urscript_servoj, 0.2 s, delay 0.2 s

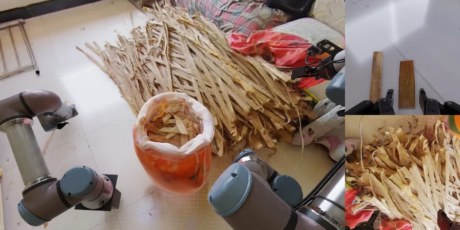R joints 46 -127 110 -95 -69 -42, 379 -442 745, 51 1 -86, -4 100 -1, 88. L joints 125 -13 77 -178 -110 218, 611 873 35, 50 -6 -87, -11 -99 0, 43. Camera -150 50 1265, 53 0 -85, 5 -100 2
servoj([0.7959, -2.2138, 1.9195, -1.6617, -1.2083, -0.7317]) # right
rq_move(0) # right
servoj([2.1791, -0.2251, 1.3414, -3.1031, -1.9193, 3.8012]) # left
rq_move(129) # left

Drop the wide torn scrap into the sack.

servoj([2.1723, -0.2157, 1.3215, -3.0862, -1.9135, 3.8058]) # left
rq_move(130) # left
